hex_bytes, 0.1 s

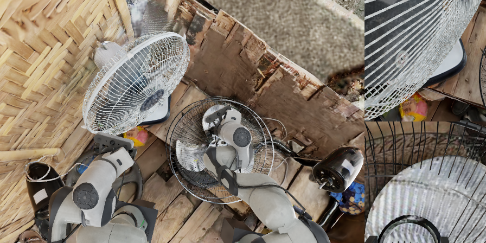R 163 1360 169, -15 96 25, 87 1 49, 56. L -222 1067 70, 8 89 45, 97 4 -26, 75. Camera 1469, 0 99 14, 100 0 0

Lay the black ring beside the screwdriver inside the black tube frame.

7FB800806800800800D0F80080080080080080025C
